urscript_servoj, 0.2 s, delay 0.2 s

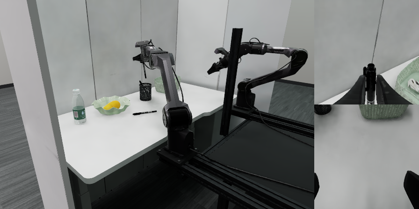R joints 9 30 -26 -7 40 6, 196 -286 218, 76 7 -65, 10 -100 1, 98. L joints -33 134 -128 -1 20 1, 575 -65 265, 77 -51 -38, -52 -85 9, 11. Camera -427 862 490, 64 -68 -36, -73 -69 0
servoj([0.1628, 0.5288, -0.4541, -0.1146, 0.7047, 0.0971]) # right
rq_move(3) # right
servoj([-0.5732, 2.3301, -2.2416, -0.0258, 0.3504, 0.0089]) # left
rq_move(227) # left

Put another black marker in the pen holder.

rq_move(1) # right
servoj([-0.5822, 2.3185, -2.2197, -0.0127, 0.2811, 0.0265]) # left
rq_move(255) # left
